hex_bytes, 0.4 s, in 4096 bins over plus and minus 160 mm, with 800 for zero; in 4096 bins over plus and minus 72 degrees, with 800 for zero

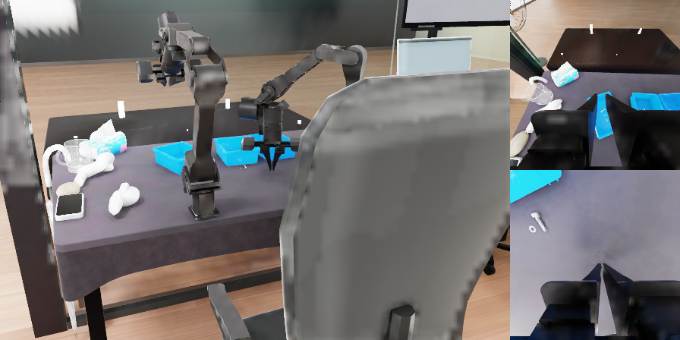R 54 493 1331, 0 100 -1, 100 0 -3, 1. L -265 242 1385, -29 64 71, 93 1 37, 12. Camera 521, 0 35 94, 100 0 0

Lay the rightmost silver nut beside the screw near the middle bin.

A555947C18268EA68BFFF800800800800800800DBE
